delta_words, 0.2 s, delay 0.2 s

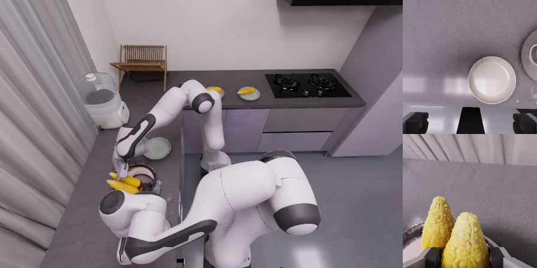R -462 955 569, -29 78 -56, -53 36 77, 41. L -246 796 219, -2 100 -2, -5 2 100, 78. Camera 1119, 0 74 68, 100 0 0

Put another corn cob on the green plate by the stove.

R right 7 up 46 near 1 tipright 4 close 41
